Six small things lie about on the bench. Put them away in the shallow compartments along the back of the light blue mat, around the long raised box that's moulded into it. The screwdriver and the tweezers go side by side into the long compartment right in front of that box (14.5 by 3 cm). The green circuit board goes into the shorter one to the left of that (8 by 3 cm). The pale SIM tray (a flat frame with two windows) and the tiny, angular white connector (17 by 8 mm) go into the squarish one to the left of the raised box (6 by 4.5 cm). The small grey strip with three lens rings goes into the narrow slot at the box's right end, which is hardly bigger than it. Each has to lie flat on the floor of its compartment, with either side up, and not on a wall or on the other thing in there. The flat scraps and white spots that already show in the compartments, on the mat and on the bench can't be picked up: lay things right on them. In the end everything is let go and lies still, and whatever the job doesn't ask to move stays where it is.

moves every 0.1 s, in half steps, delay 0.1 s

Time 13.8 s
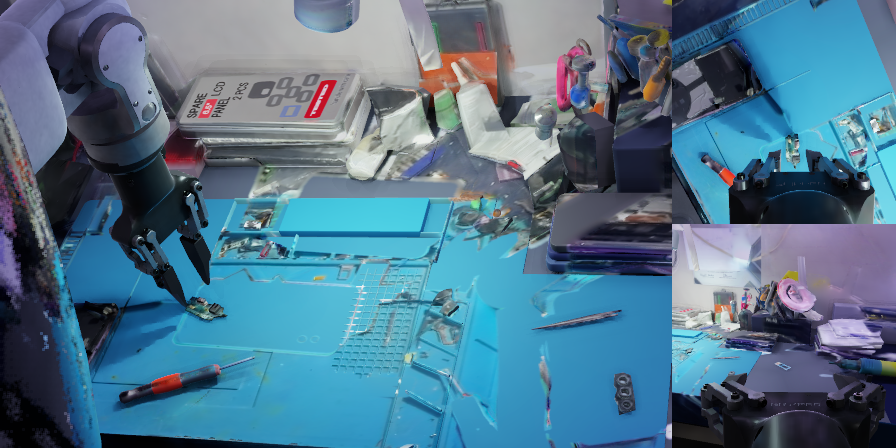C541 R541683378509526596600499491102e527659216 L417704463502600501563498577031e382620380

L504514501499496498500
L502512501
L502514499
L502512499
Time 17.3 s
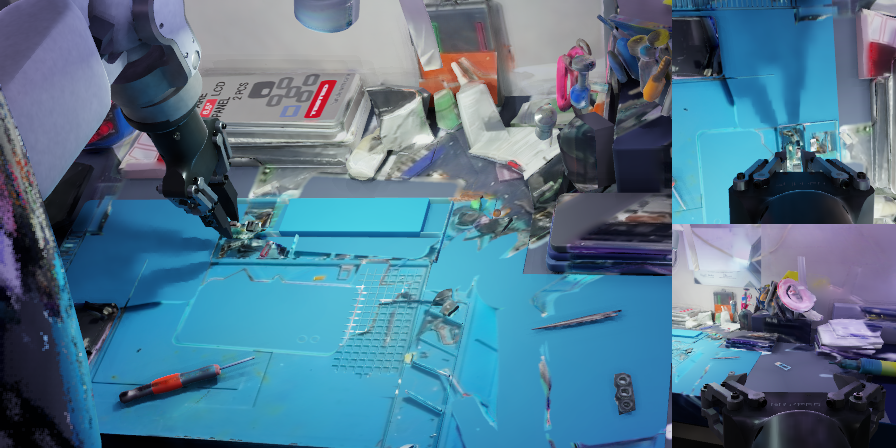C541 R541683378509526596600499491102e527659216 L427702480506599516532483593018e396620383

L504510505501494498500
L500508500
L496512501500496500500
L498514501502494499500
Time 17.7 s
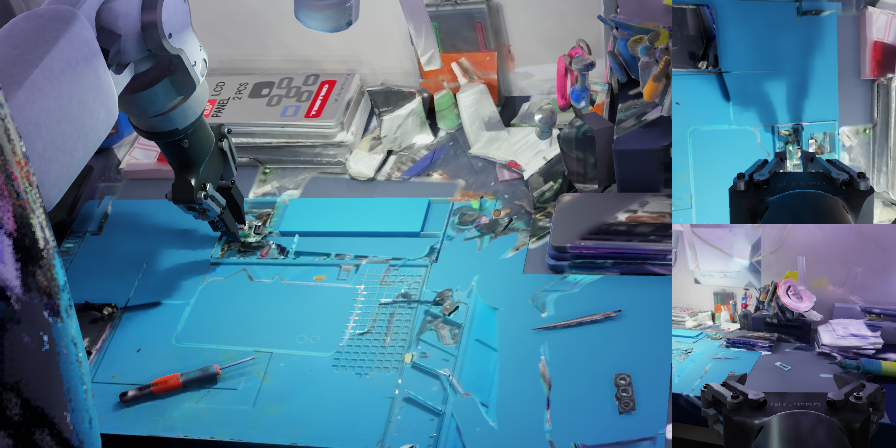C541 R541683378509526596600499491102e527659216 L427704481506598518528481594018e397622382

L500512500
L500508500
L499508502
L498506501
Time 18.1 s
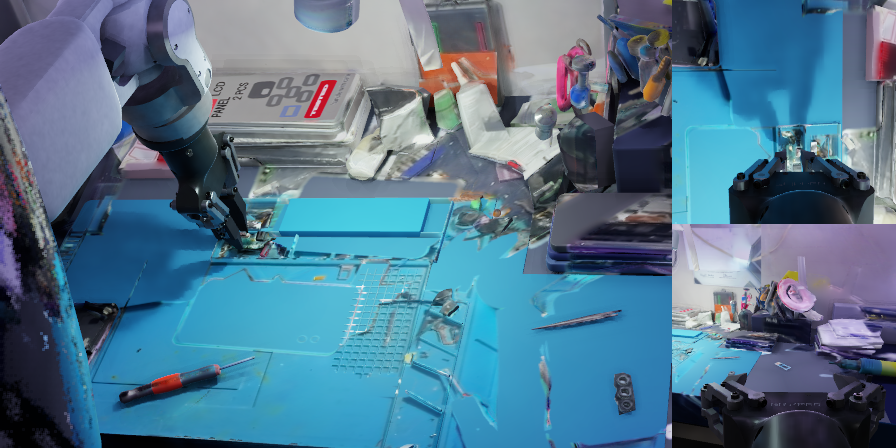C541 R541683378509526596600499491102e527659216 L427706481506598519526481594018e397623382

hold
hold
hold
L501500502500500500514
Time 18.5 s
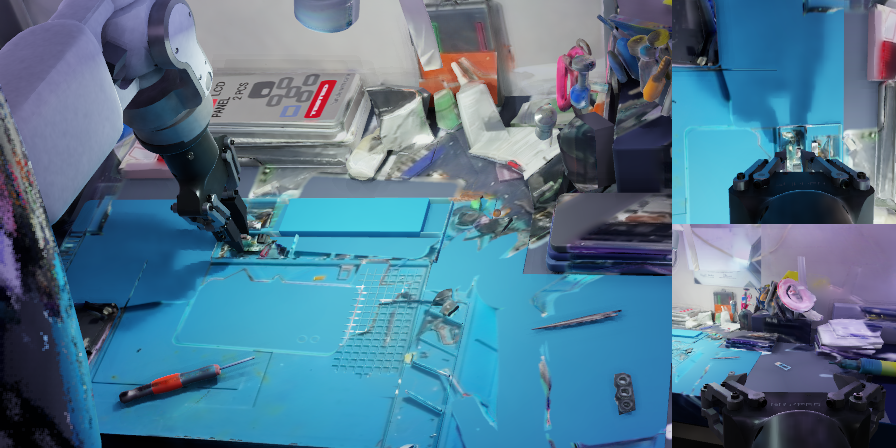C541 R541683378509526596600499491102e527659216 L427707480506598518526481594018e397623382

L500500500500500500509
L500488500500500500506
L499476498
L496468487503496497500
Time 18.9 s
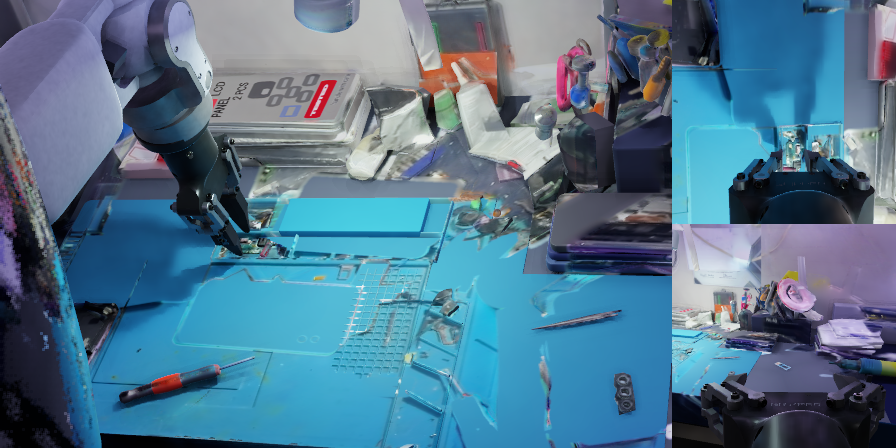C541 R541683378509526596600499491102e527659216 L427706480506598518526481595027e396623381

L495460474505492495500
L494472458506492492500
L500480450506492492500e424540457
L496488443506492492500e431540453
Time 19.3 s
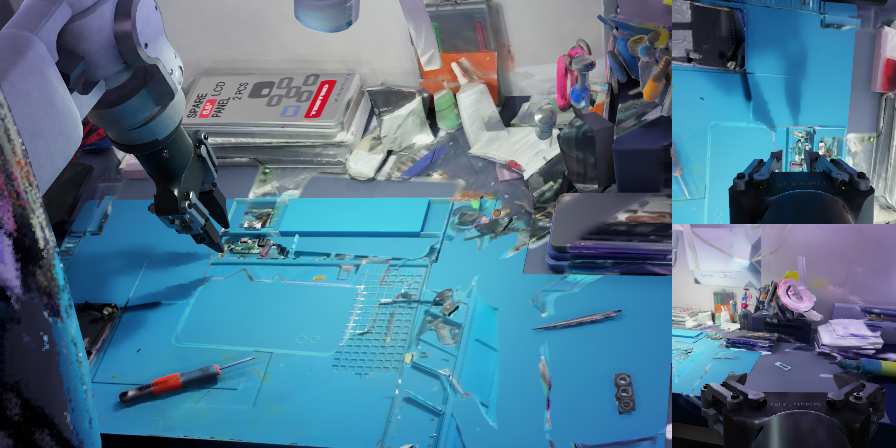C541 R541683378509526596600499491102e527659216 L424700474508597521518477596027e382627377

L497488447506492492500
L493492446506492492500
L495494445506492492500
L492496442506492492500
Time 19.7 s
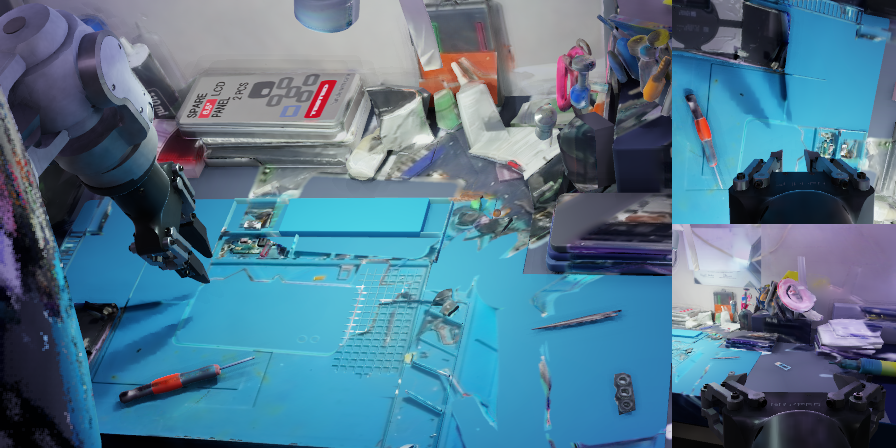C541 R541683378509526596600499491102e527659216 L421699463511596526509473596027e369633367

L494494443506492492500
L493498444506492492500e458530445
L493500444506492492500e465534441
L493500452504490493500
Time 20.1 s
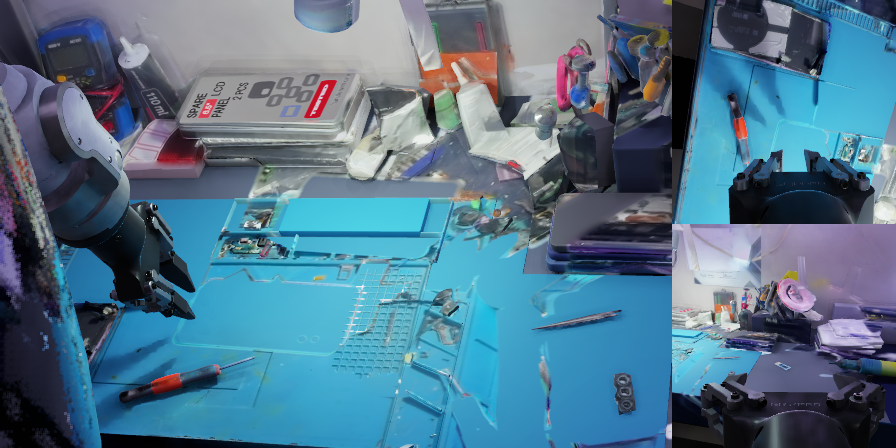C541 R541683378509526596600499491102e527659216 L419700451514594531500469595027e358637356

L494498462504490493500
L497500466506490490500
L495502466504492493500e492536448
L498500478503496495500e507538465
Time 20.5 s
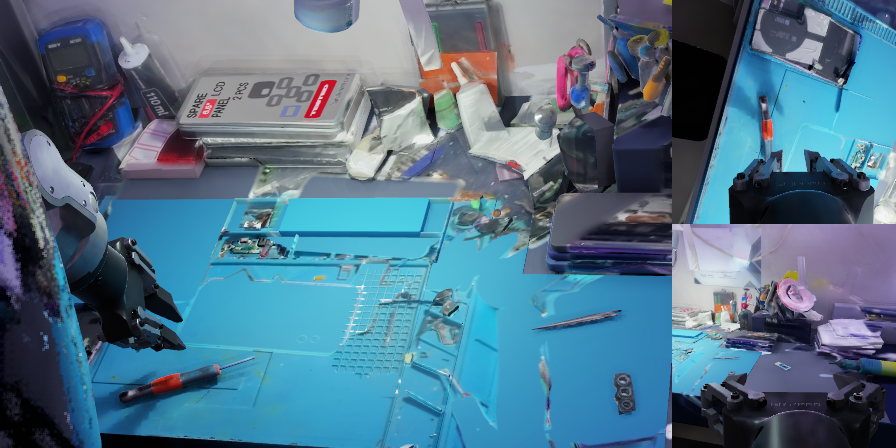C541 R541683378509526596600499491102e527659216 L416700443516592535491466594027e352641346

L503500481502496493500
L497500482503494495500
L497502482501494496500
L498500486e509528474
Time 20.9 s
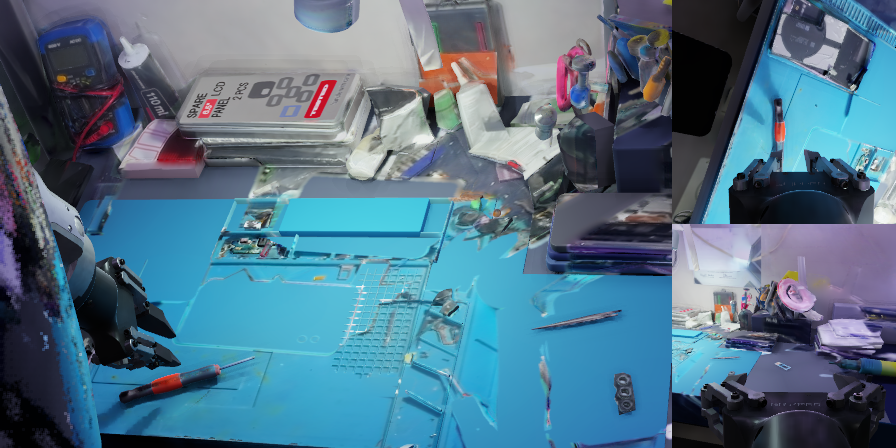C541 R541683378509526596600499491102e527659216 L416700439518591537486465593027e352646340

L496500487501496498500e513532471
L501502483502496493500
L498500486503496495500
L501500489
